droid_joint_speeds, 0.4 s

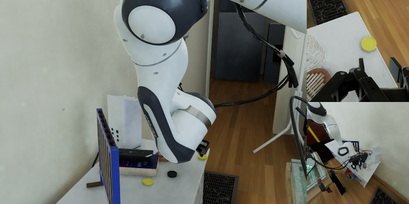R joints 20 67 -43 -131 21 181 -95, 356 -393 55, -17 -62 -76, -94 32 -5, 45. Camera 164 537 524, 33 -89 -30, -94 -35 0

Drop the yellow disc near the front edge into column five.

[0.11, 0.33, -0.06, 0.11, 0.00, -0.05, 0.12, 0.50]
